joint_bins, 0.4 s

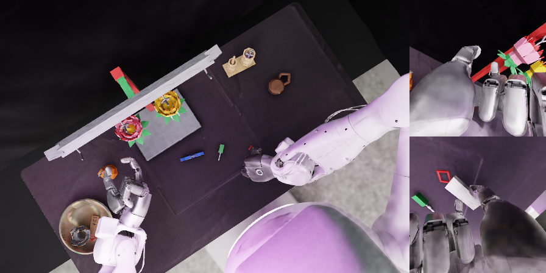R joints 112 -41 -62 127 -134 6 -24, 271 -112 41, 27 -17 -95, -51 -86 1, 22, tips -49 -78 194, -47 -110 195, -27 -77 97, -7 -80 91, 11 -88 81. L joints 38 -72 38 109 120 -13 -20, 501 222 270, 98 -9 20, -9 -100 -1, 34, tips -50 74 194, -49 115 194, -27 77 97, -6 80 92, 12 87 83. Camera 379 24 1045, 6 -5 -100, -58 -81 0

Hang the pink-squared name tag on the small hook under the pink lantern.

131 125 133 129 139 128 133 9 128 128 128 128 128 128 128 128 128 128 128 128 128 128 128 129 116 132 128 135 121 120 95 128 128 128 128 128 128 128 128 128 128 128 128 128 128 128
